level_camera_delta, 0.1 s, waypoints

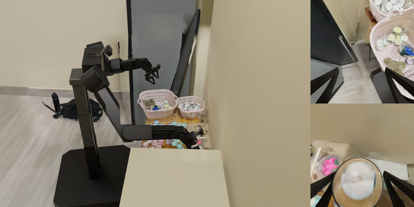R 267 1191 1260, 67 74 7, 9 1 -100, 97. L 4 1094 1935, 54 82 -17, -30 0 -95, 99. Camera 1255, 0 56 83, 100 0 0

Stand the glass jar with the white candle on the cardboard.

R499503503499498501501 L499501501500499500499
